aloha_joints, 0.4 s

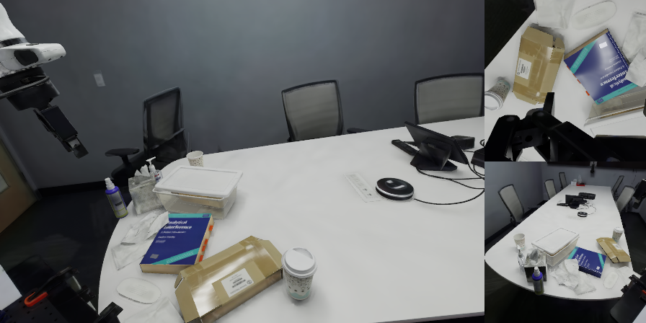R joints 0 -52 10 -164 -2 122 17, 318 19 462, 16 -13 -98, 20 97 -10, 88. Camera 123 -544 644, 72 52 -46, 54 -84 -11
[-0.006, -0.911, 0.173, -2.861, -0.030, 2.122, 0.296, 1.00]

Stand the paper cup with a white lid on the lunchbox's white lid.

[-0.082, -0.531, -0.182, -2.802, -0.189, 2.408, -0.293, 1.00]
